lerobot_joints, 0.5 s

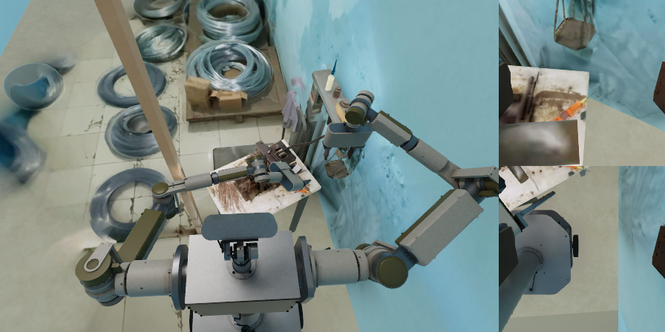R joints 29 39 -103 -68 -107 -125, 429 -380 502, 2 0 -100, -1 -100 0, 84. L joints 16 105 -60 126 -37 152, 487 -286 269, 39 -68 -62, -86 -51 1, 84. Camera -177 -5 1393, 54 -3 -84, -5 -100 0
{"right_j1.pos": 28.8, "right_j2.pos": 38.6, "right_j3.pos": -102.5, "right_j4.pos": -68.0, "right_j5.pos": -107.0, "right_j6.pos": -124.8, "right_grip.pos": 100, "left_j1.pos": 15.7, "left_j2.pos": 105.1, "left_j3.pos": -60.2, "left_j4.pos": 126.2, "left_j5.pos": -37.3, "left_j6.pos": 151.9, "left_grip.pos": 100}

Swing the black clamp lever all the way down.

{"right_j1.pos": 28.8, "right_j2.pos": 38.6, "right_j3.pos": -102.5, "right_j4.pos": -68.0, "right_j5.pos": -107.0, "right_j6.pos": -124.8, "right_grip.pos": 100, "left_j1.pos": 12.1, "left_j2.pos": 104.7, "left_j3.pos": -62.1, "left_j4.pos": 123.5, "left_j5.pos": -39.2, "left_j6.pos": 149.6, "left_grip.pos": 100}
